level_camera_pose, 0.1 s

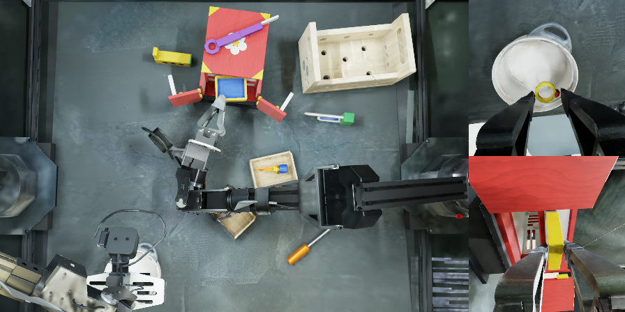R -12 846 163, 29 -3 96, 0 -100 -3, 14. L -183 851 -191, 3 100 0, 100 -3 -1, 27. Camera 952, 2 100 7, 100 -2 0
R497711291529497596500400497014 L454713202503600500600497499027

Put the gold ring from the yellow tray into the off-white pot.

R497711291529497596500400497000 L453715203500600501600500500000
